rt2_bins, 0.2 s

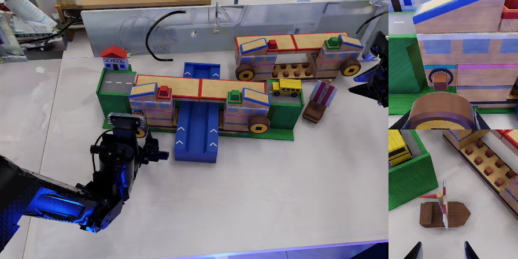R 505 -391 144, 38 60 -71, 85 -53 0, 31. L 432 118 63, 95 -10 -29, -11 -99 -2, 51. Camera -2 0 710, 56 -2 -83, -2 -100 1

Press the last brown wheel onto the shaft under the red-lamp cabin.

0 128 128 128 128 128 128 163 128 128 127 128 128 129 225
